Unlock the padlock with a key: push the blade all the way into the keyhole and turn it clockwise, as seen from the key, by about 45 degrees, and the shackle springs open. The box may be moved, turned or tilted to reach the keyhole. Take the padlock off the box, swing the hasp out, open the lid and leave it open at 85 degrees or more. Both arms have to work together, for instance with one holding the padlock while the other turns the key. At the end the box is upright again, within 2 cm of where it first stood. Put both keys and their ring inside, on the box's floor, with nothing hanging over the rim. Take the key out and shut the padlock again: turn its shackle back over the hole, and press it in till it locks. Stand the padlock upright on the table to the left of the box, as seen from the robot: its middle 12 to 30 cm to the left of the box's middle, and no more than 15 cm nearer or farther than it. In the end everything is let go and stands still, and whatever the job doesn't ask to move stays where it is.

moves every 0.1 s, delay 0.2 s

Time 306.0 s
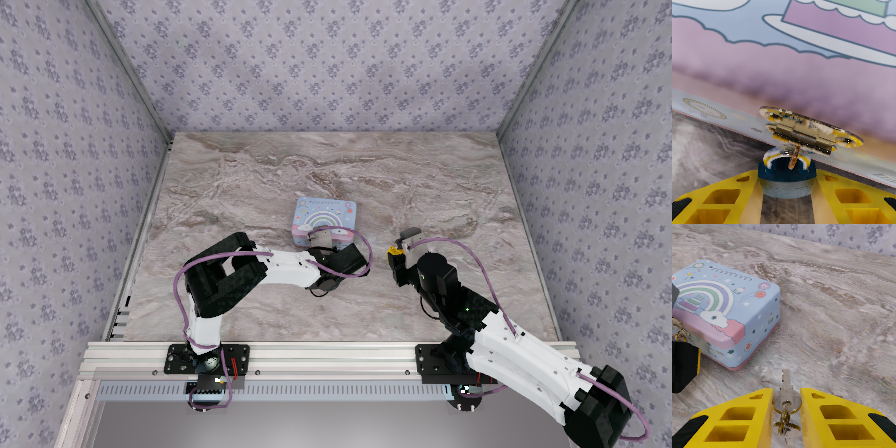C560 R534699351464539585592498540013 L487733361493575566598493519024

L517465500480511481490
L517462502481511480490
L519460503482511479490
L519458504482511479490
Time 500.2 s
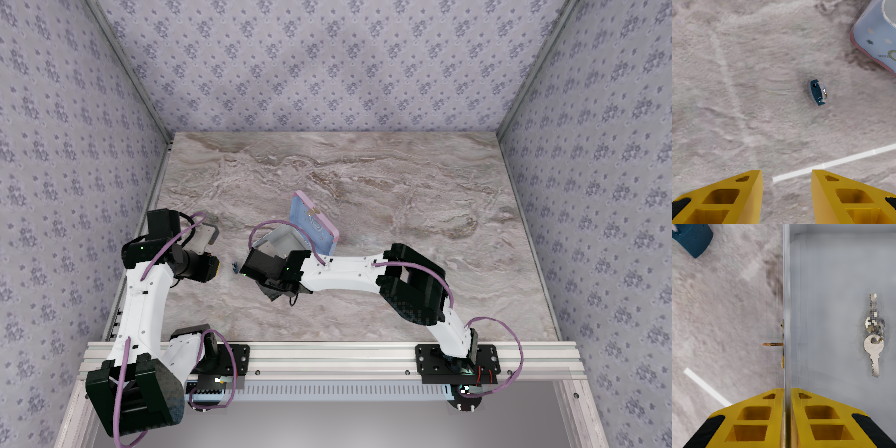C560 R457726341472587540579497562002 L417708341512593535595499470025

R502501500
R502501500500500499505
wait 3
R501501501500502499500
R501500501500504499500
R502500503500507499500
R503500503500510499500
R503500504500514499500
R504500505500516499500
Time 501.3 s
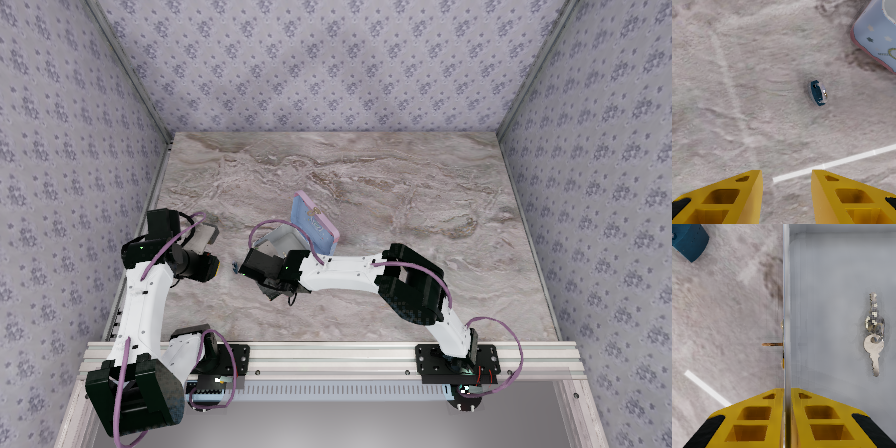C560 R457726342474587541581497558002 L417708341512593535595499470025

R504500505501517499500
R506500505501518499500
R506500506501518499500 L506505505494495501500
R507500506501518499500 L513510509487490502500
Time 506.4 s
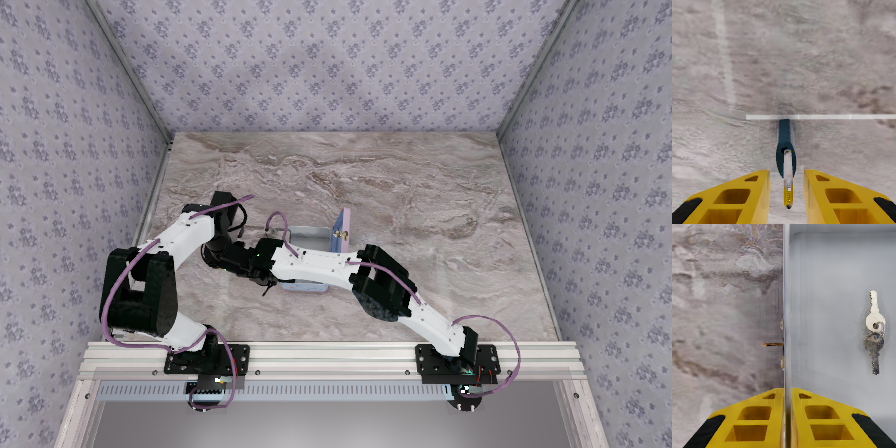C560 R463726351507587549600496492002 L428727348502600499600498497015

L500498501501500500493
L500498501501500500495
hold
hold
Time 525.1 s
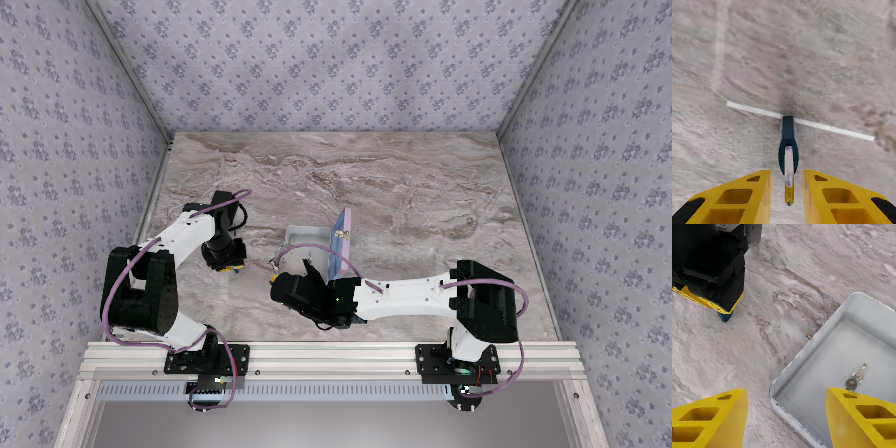C560 R467701336453557567581496559040 L428727348501600498597499524016

L500492502
L501492502
L501492502
L501494502
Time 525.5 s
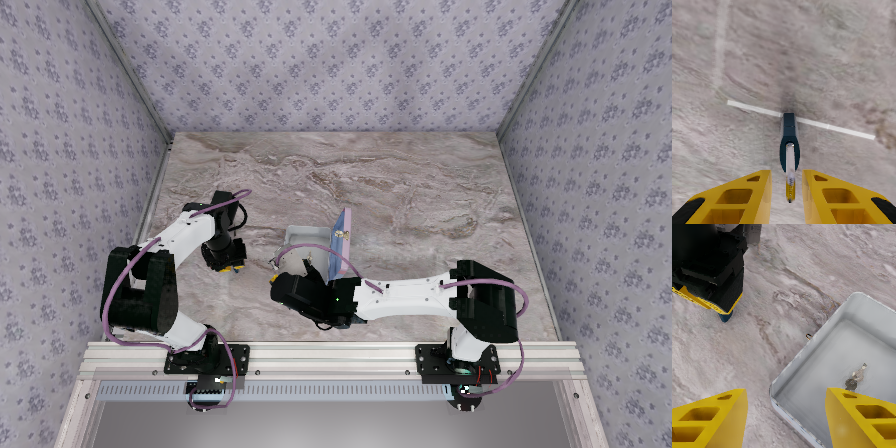C560 R467701336453557567581496559040 L428727348501600498597499524016

L500497501
hold
hold
hold
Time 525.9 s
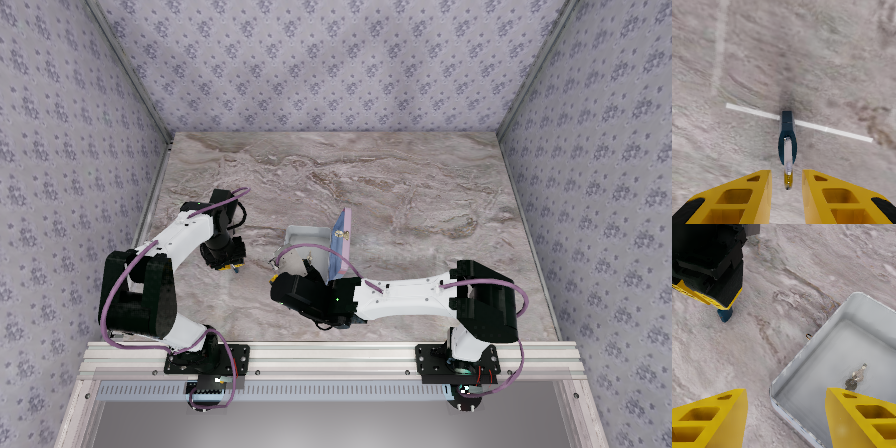C560 R467701336453557567581496559040 L428725348501600500597499525016

hold
L500500501500500500493
L500500501500500500493
L500500501500500500491
L500501500500500500493
hold
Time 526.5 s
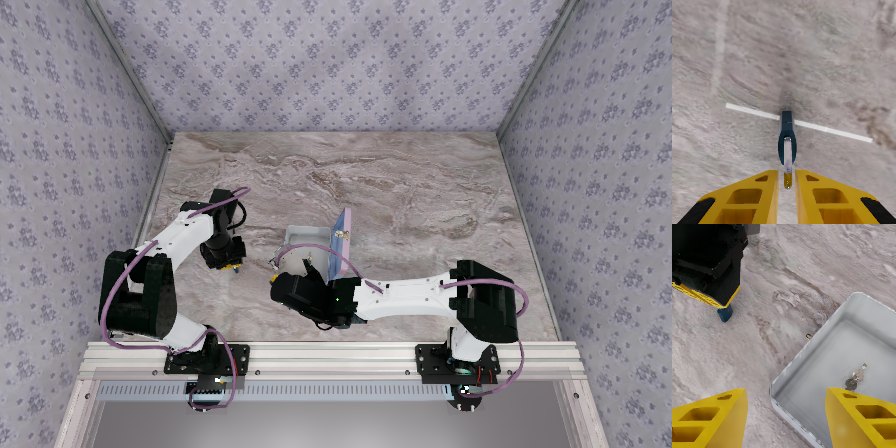C560 R467701336453557567581496559040 L428725348502600500597499525004

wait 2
L500503500
L500505500
L500507499
L500510500
L500512499
L500515499
L500516499
L500518498
L500516498
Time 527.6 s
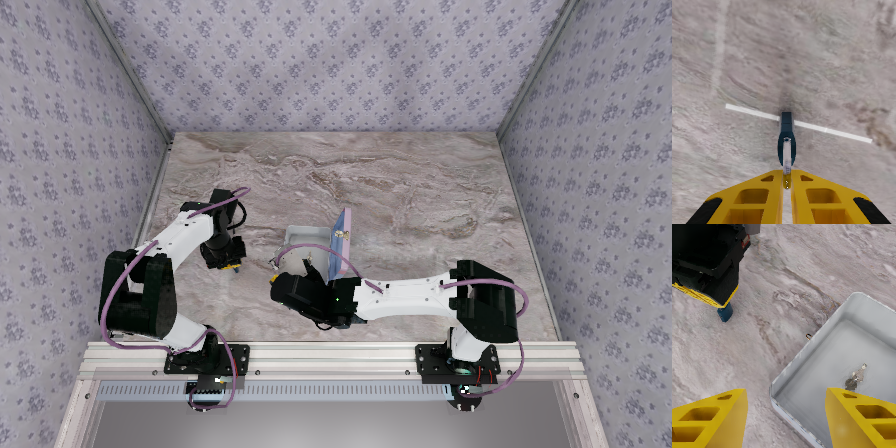C560 R467701336453557567581496559040 L428725348502600500597498525004

L500515498
L500514498
L500514498
L500514498
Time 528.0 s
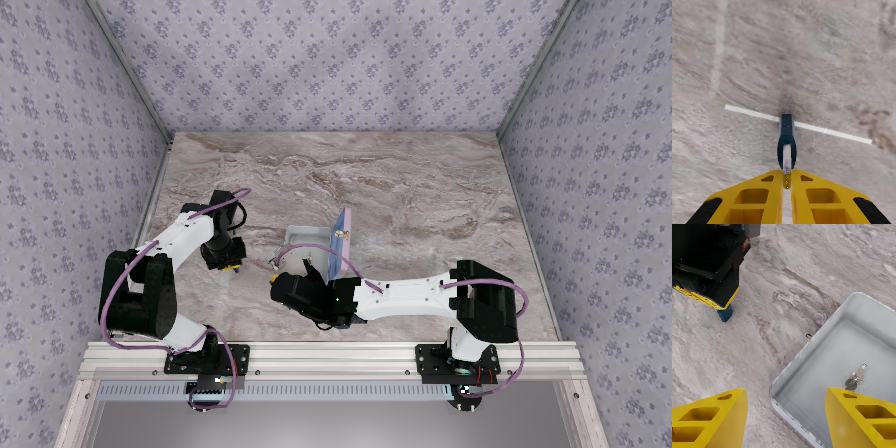C560 R467701336453557567581496559040 L428726348502600500597498525004

L500512498
L500511498
L500511498
L500511498
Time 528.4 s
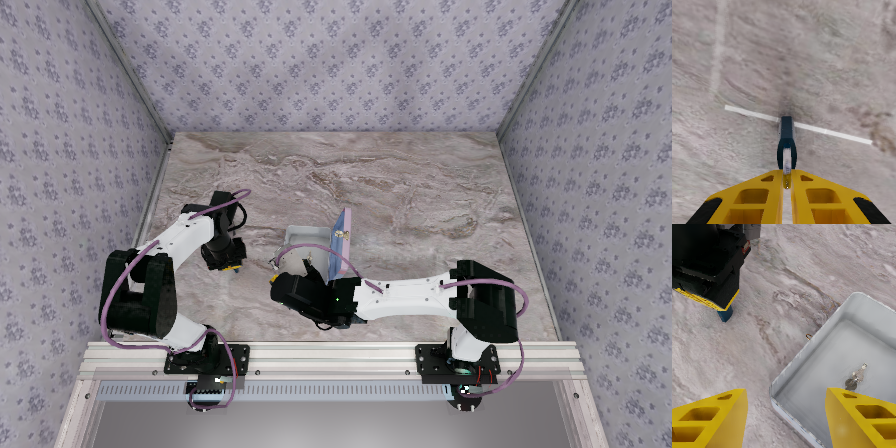C560 R467701336453557567581496559040 L428727348502600501597498525004

L500511498
L500511498
L500511498
L500511498
L500511498
L500511498
L500506498499501500504
L500501498
L500497498
L500494498
L500492499
L500490500
L500490500
L500490500
L500490500
L500491500
L500492500
L500495499
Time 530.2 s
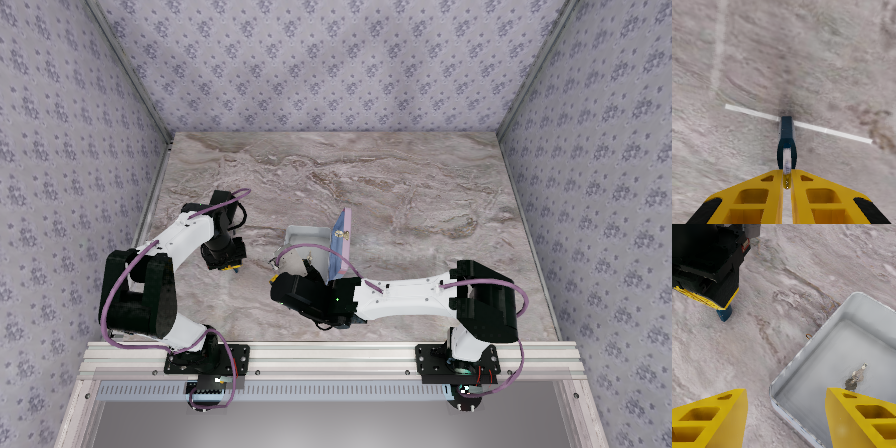C560 R467701336453557567581496559040 L428725349502600500597498525004

L500496499
L500497500
L500498501
L500498502
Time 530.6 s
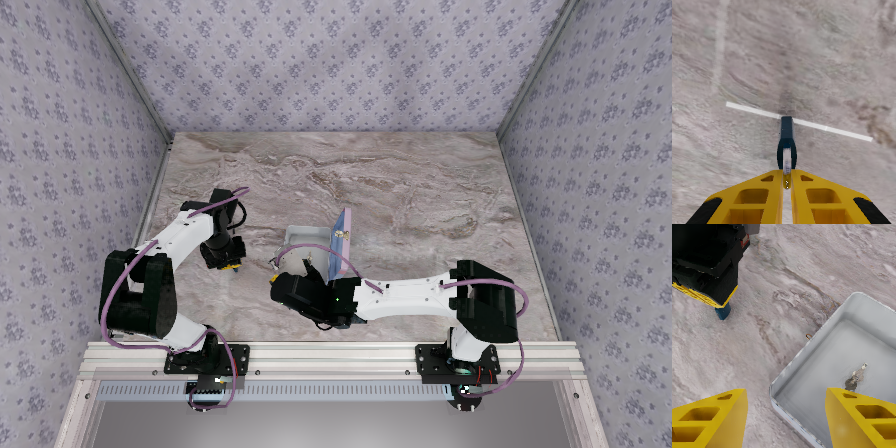C560 R467701336453557567581496559040 L428725348501600499597499525004

hold
hold
hold
hold
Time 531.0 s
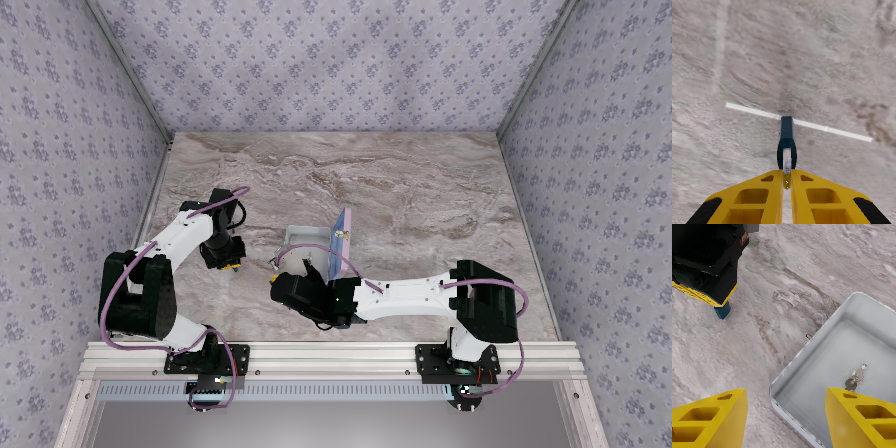C560 R467701336453557567581496559040 L428724348502600500597499525004

L500503501
L500506501
L500508501
L500510501
L500512501
L500513500
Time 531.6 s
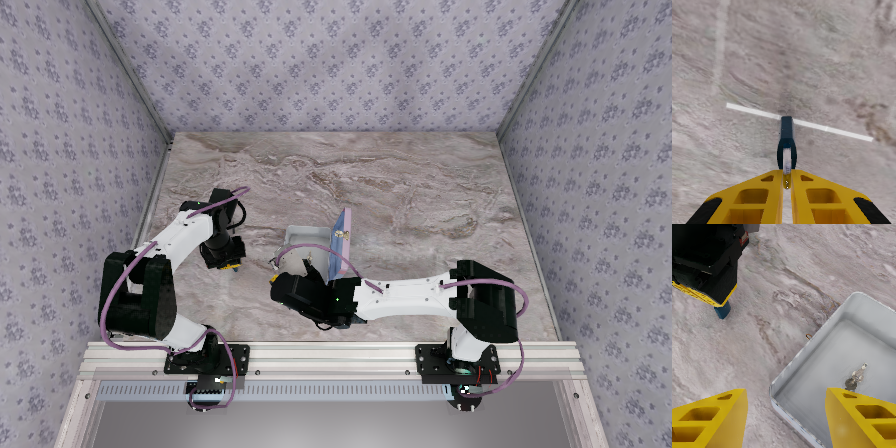C560 R467701336453557567581496559040 L428724348502600500597498524004

L500513498
L499513497
L499512497
L500511498
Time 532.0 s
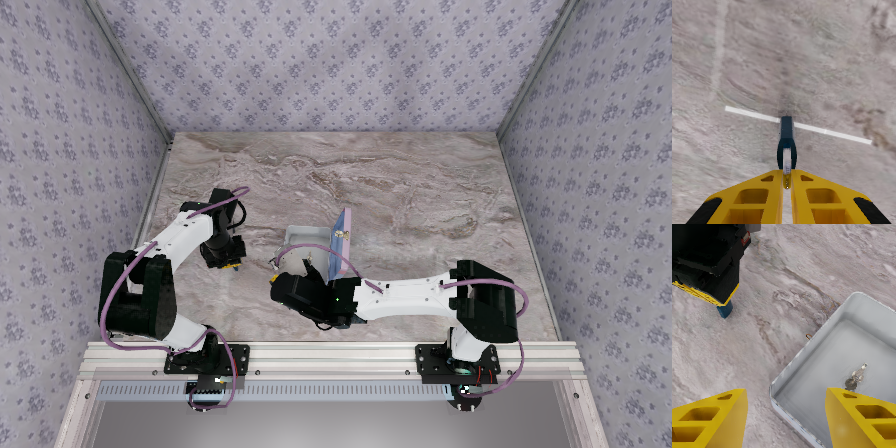C560 R467701336453557567581496559040 L428725349502600501597498524004

L500511497
L500511497
L499509497
L500506499
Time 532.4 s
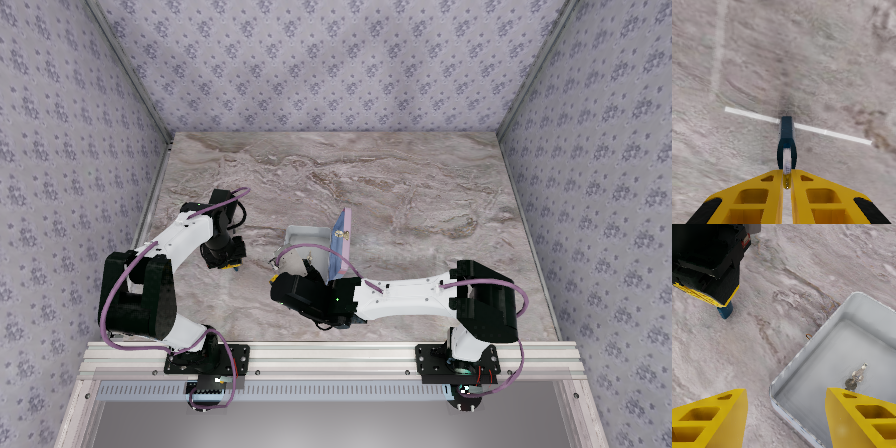C560 R467701336453557567581496559040 L428726348502600501597498524004

L500505500
L500504500
L500503499
L500503498
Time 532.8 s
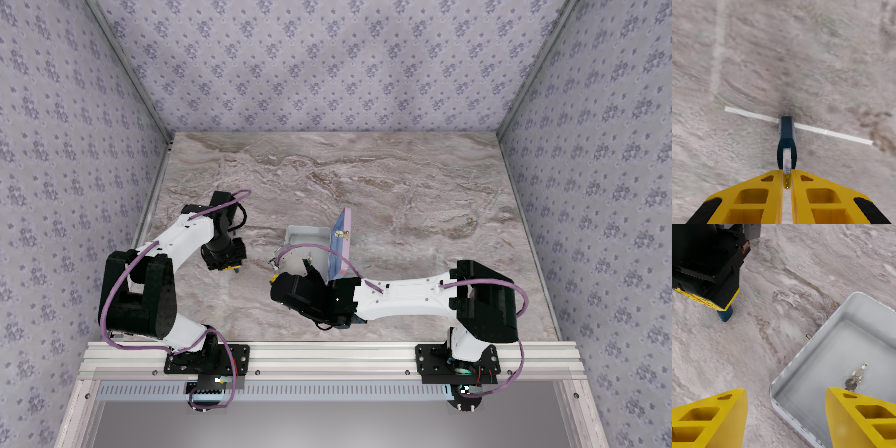C560 R467701336453557567581496559040 L428727348502600501597498524004

L500503498
L500503498
L500503498
L500503498
L499503498
L499503498
L500503498
L500503498498499501527
L500503498498499501527
L500502498499499500517
L500498499
L500497501
L500496501
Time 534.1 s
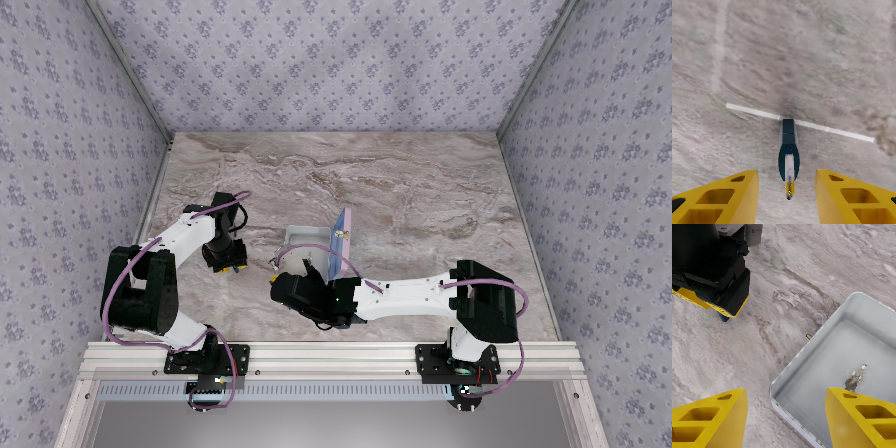C560 R467701336453557567581496559040 L428728348501600499597499524029

L500486501
L500476501
L499468501502501500500
L498463500502502500500
L494467495504507500500
L490473490505511500500
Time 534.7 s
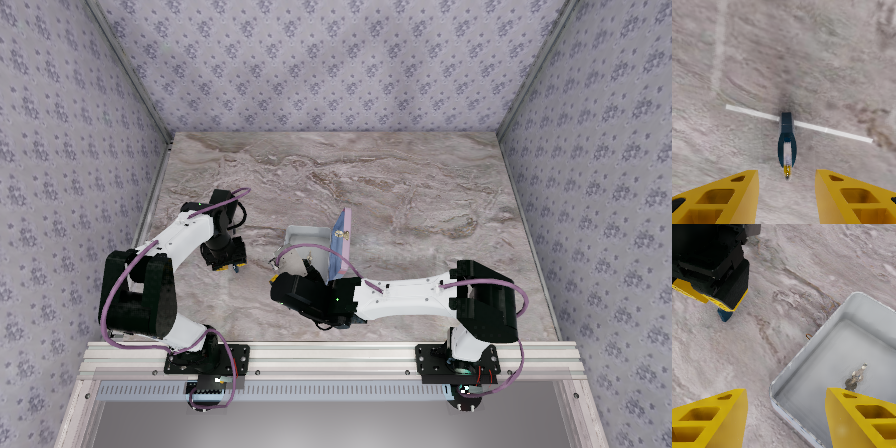C560 R467701336453557567581496559040 L428723349502600502597498524029

L485478487508517500500
L482482485509520500500
L482488482509523501500
L483489484510525501500
